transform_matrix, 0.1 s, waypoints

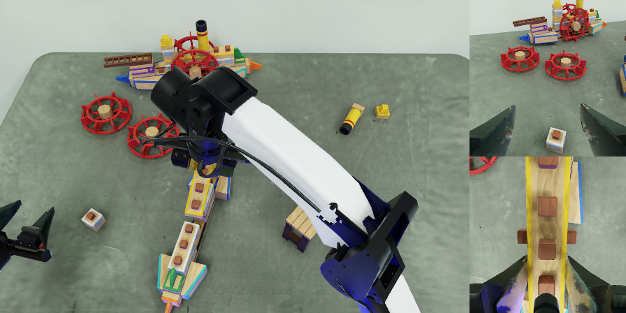R 338 50 182, 22 12 -97, -13 -98 -15, 31. L 247 331 189, 91 -20 -36, -21 -98 0, 59. Camera -7 -8 715, 57 0 -82, 1 -100 0
right matrix: 0.966 -0.134 0.222 0.338 -0.163 -0.980 0.118 0.050 0.201 -0.150 -0.968 0.182; gripper: 0.031
left matrix: 0.351 -0.211 0.912 0.247 -0.072 -0.977 -0.198 0.331 0.934 0.004 -0.359 0.189; gripper: 0.059

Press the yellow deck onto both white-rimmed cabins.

right matrix: 0.965 -0.157 0.212 0.297 -0.179 -0.979 0.092 0.082 0.193 -0.127 -0.973 0.178; gripper: 0.000
left matrix: 0.354 -0.217 0.910 0.246 -0.071 -0.976 -0.206 0.330 0.933 0.008 -0.361 0.188; gripper: 0.060
